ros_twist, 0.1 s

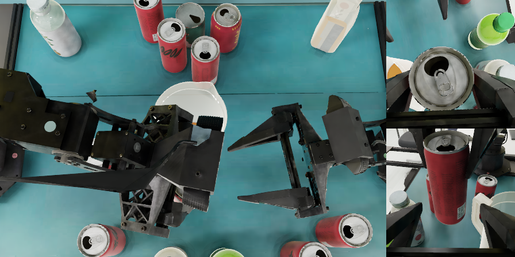R -73 -55 276, -17 96 -21, 99 17 1, 64. L -91 10 292, -11 -53 -84, -98 19 1, 55. Camera -165 6 807, 28 1 -96, 0 -100 -1

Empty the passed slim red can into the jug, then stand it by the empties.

right_twist: {linear: {x: 0.000, y: 0.000, z: 0.000}, angular: {x: 0.00, y: 0.00, z: 0.00}}
right_gripper: {position: 0.065}
left_twist: {linear: {x: 0.014, y: -0.021, z: 0.004}, angular: {x: 0.00, y: -0.04, z: 0.04}}
left_gripper: {position: 0.043}
